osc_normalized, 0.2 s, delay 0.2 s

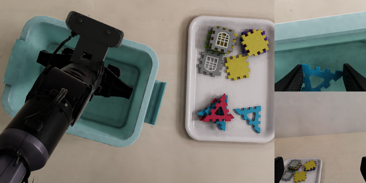R 188 -281 225, 99 11 -12, 9 -99 -12, 100. L 341 143 73, 29 -12 -95, -34 -94 1, 52. Camera 264 103 729, 5 -6 -100, 3 -100 7

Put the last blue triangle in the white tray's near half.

[0.000, 0.000, 0.000, 0.000, 0.000, 0.000, -1.00, 0.027, -0.198, 0.143, -0.011, 0.005, -0.144, 0.10]
